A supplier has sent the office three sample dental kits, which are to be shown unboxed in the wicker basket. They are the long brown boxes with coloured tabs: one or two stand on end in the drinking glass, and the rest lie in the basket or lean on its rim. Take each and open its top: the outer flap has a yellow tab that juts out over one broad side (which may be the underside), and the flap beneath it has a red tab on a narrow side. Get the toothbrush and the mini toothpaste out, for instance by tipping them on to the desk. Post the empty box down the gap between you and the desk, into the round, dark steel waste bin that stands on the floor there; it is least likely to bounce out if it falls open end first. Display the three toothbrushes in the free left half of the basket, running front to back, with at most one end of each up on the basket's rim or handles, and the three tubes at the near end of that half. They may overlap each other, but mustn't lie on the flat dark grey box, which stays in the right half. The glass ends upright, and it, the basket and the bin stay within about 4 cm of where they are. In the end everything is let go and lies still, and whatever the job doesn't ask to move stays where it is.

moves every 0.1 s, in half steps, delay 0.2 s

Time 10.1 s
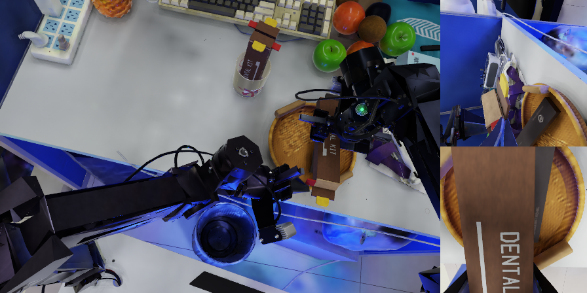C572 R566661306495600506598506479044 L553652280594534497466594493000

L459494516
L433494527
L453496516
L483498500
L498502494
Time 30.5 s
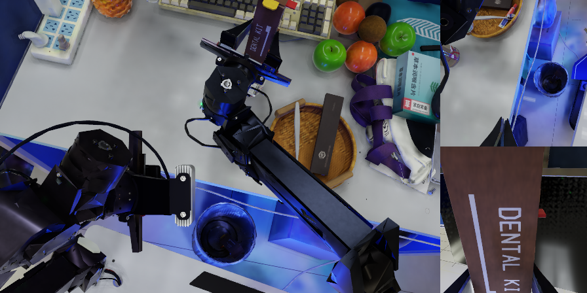C572 R530629350546502589411501546044 L491639278561575527502533406000

R502492499
R500494500
R500498500
hold
hold
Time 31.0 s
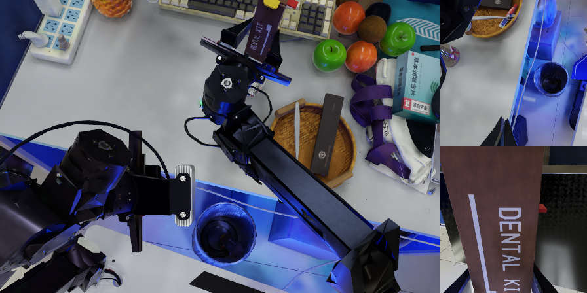C572 R530628350546501589411500546044 L491639278561575527502533406000

hold
hold
R510492492490496484490
R523484486479490471490
R541464477466480450490
R555450470456472435490
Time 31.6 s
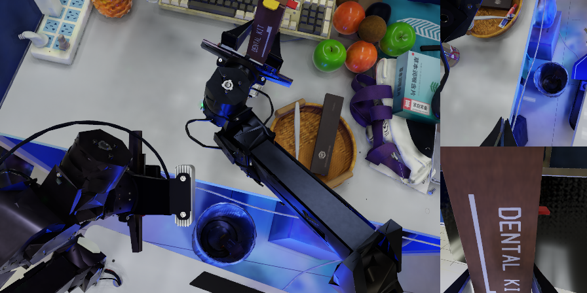C572 R531629349545502589411507545044 L491639278561575527502533406000

R560458460448466423490
R560476454442462419490
R556496449440456419490
R552508444438452420490
R553524439439446422490 L517490505504514501500
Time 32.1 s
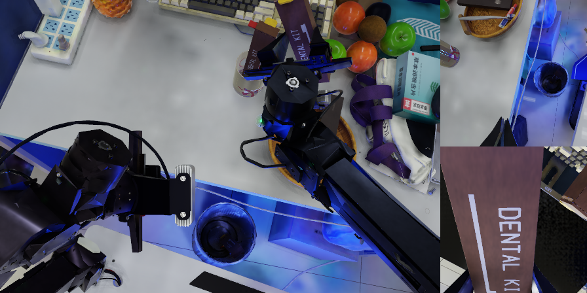C572 R544618340527518595422562511044 L491639278561575527502533406000

R552538435438442426490 L533482510511530502500
R547556433440436432490 L562466519520558504500
R544568432440430436490 L581452525528578503500
R538580432440422444490 L595454530535592498500
R533586431442418450490 L601460535540596494500
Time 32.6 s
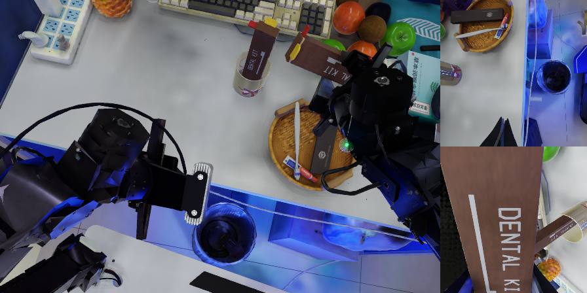C572 R557623325505551586473583452044 L499635281563576518479539410000

R524590435448410465490 L606470537544596487500
R517594439449406475490 L607478539544596480500
R505596447457404492490 L609490540544594474500
R499590449463408502490 L609498540545594470500
R491562461474426511490 L602510538543586464500
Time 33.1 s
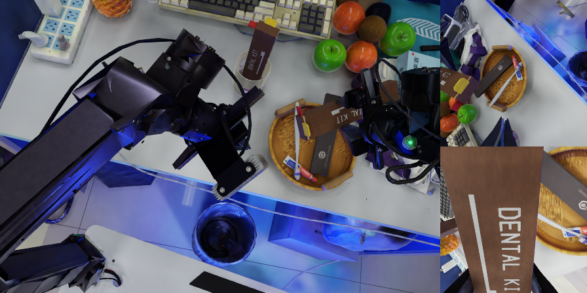C572 R564642312477583551538556426044 L523629292570571491432562461000

R487542469482446510490 L592516534540578463500
R491518480490470508490 L567512523531560468500
R495508487495486504490 L548504511523544475500
R497502491497496503490 L523496498509524484500
R497502492 L507494491501510491500
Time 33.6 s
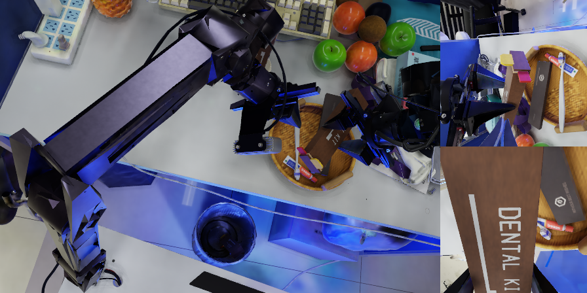C572 R564653306457587523565548441044 L545634303573561468443579521000

R497502492 L501492491
R497504492 L499492492
R500504494 L499490492
R501502496 L499490492
L500492494
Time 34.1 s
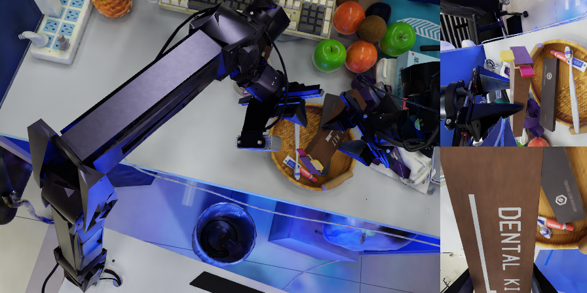C572 R564653306455587522565548441044 L547634303573559465448581527000

L499496496
hold
hold
hold
hold
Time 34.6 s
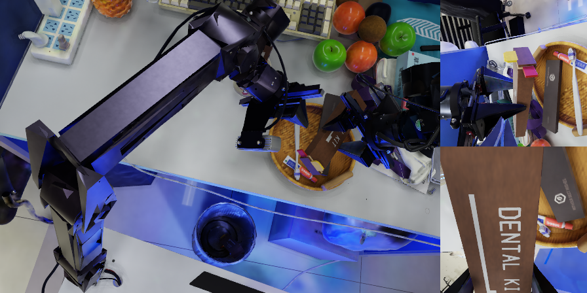C572 R564653305455587521565548441044 L547633303574558465449582527000

hold
L514510485499502498500
L526520470498502494500
L541532465
L548536468
L546534473
L540530475
L519516481
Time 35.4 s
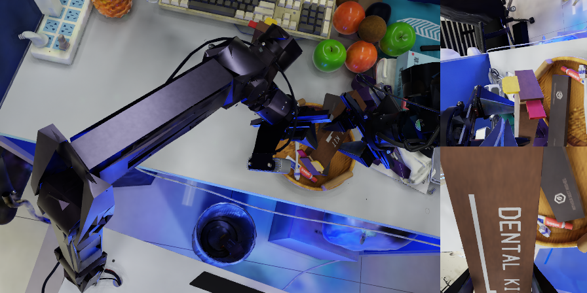C572 R564653305455587521565548441044 L554640294574555461451583526000

L502506482
L487498481
L483500476
L479506478
L478514480
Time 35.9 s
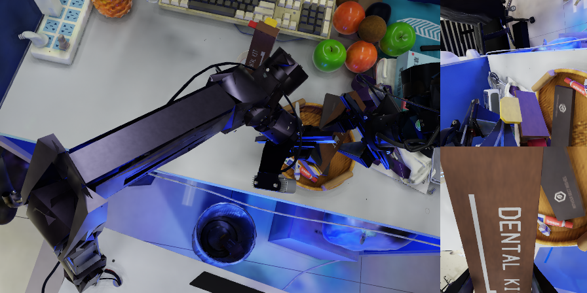C572 R564653305455587521565548441044 L555643288575555463452583526000

L478524486
L478530491
L484528501
L490522508
L490508514
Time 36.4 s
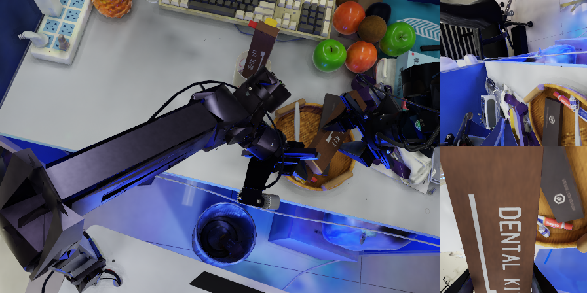C572 R564653305455587521565548441044 L549647283574555462451583526000

L488498519
L473488539
L463480557
L481484562
L505492556
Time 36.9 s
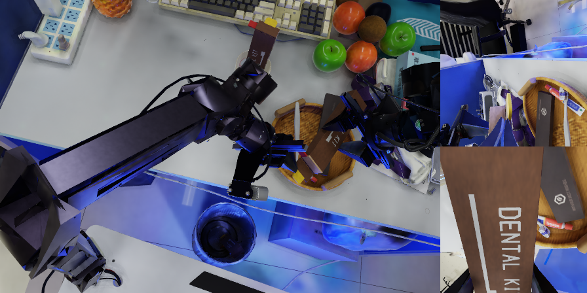C572 R564653306455587522565548441044 L544647288575555464452583526000

L526502539
L533510529
L534518505
L531520485
L514512480
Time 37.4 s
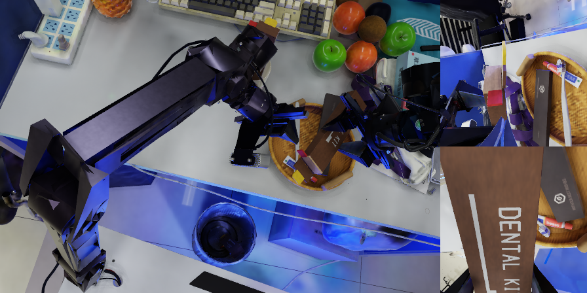C572 R564653305455587521565548441044 L547646299575555463452583527000

L494506483
L487494481
L488490479
L495488479
L497486480
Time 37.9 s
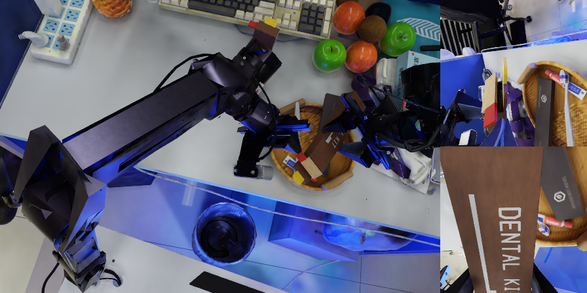C572 R564653305455587521565548441044 L547647294575555463452584526000

L503480484
L509476488
L504480499
L498480507
L480474533
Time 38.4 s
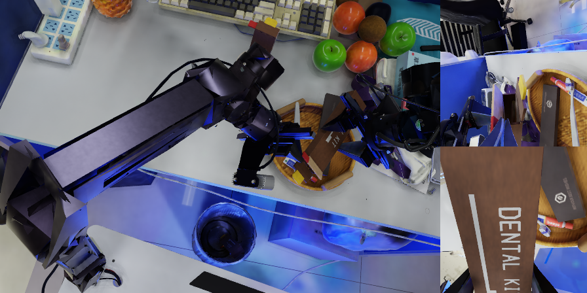C572 R564653305455587521565548441044 L547642290575555463451583526000

L465466552
L473480539
L489500510
L501504496
L504502499
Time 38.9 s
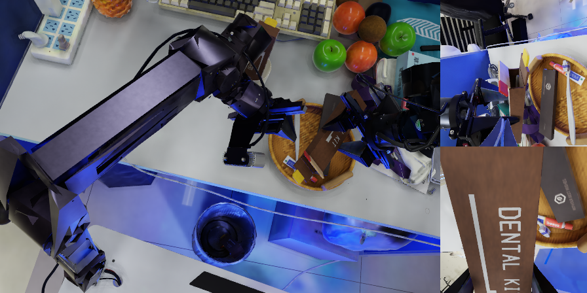C572 R564653305455587522565548441044 L542636297575555464451583526000

L504504501
L503504501
hold
hold
hold
R512516515496510489490 L480486509496496501500
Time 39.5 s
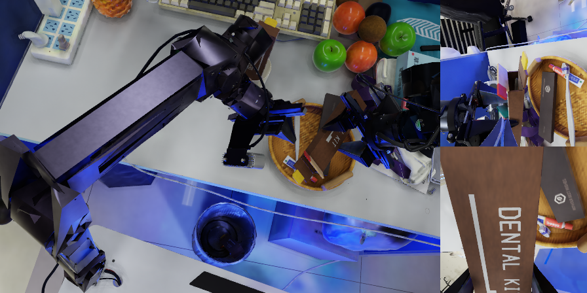C572 R564653305455587521565548441044 L542637297575555463451583526000

R523530530493520479490 L459472516493492505500
R546554554491538463490 L440476510474466517500
R564566567491552450490 L433482496457442528500
R543558570499530443490 L431492490445424532500
R516544564503502442490 L430502495442418533500
R484524550505470447490 L432508498438414528500
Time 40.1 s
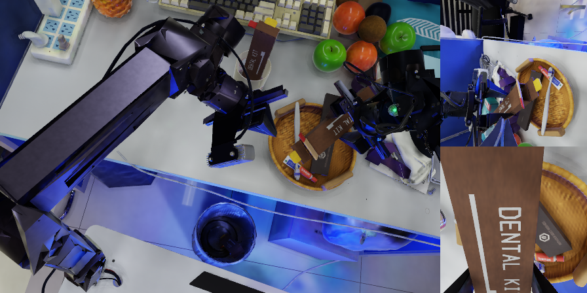C572 R572663316484596523560528425044 L531632297577557471440580498000

R470514536506452451490 L433512496438412524500
R466490518515446452490 L435516495439410519500
R463472511528448454490 L437518496439408515500
R460458512536450458490 L440522498439406508500
R459446521543452460490 L440524498440406504500
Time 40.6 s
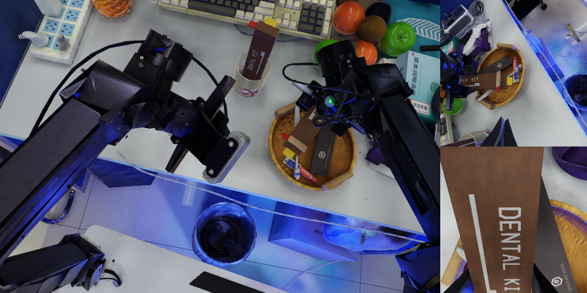C572 R566669325514594530584505446044 L515633294577564494453550427000

R469454519535462467490 L442526499444410498500
R478462516527470474490 L447526499447414495500
R494474513517484483490 L461522503462434494500
R503482509510496492490 L472516505473450497500
R506486506505500496490 L484510510487472498500
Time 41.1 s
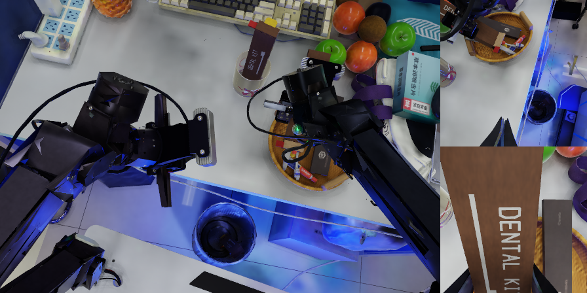C572 R557663326520580556597492476044 L502638291573566516513509401000

R506488504 L493504511496486501500
R506490504 L497504510
R505490502 L497502510
R506482513 L497502510
R507476521 L496502508
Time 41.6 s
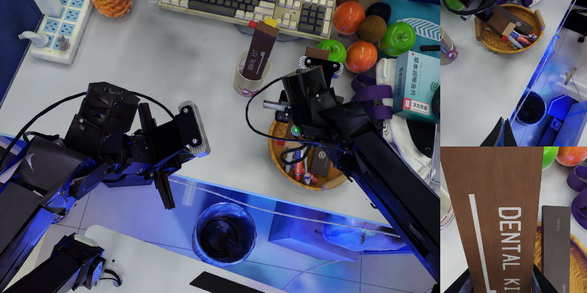C572 R557662327521579558597490478044 L499640291571567521528499404000

R509478525 L498502505
R510492522
R512496528498498501490
R516492535
R521492543502498506490
